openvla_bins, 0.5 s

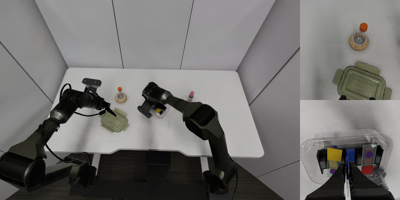R 27 33 965, 10 33 94, -79 -55 28, 2. L -234 13 836, 12 9 99, 97 21 -14, 23. Camera 910, 0 -56 -83

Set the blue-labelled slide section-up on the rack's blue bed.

127 127 127 128 128 128 0 128 128 128 128 128 128 58
